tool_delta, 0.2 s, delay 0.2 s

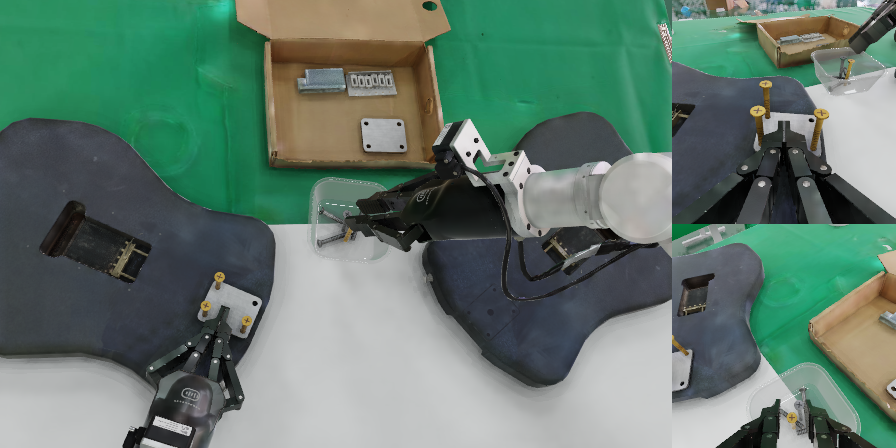R 180 801 332, -56 80 21, 51 14 85, 25. L 12 823 196, 26 34 90, 96 0 -28, 0. Camera 885, 17 92 36, 98 -18 0

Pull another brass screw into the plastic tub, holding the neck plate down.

R544438497500500481505 L500500500
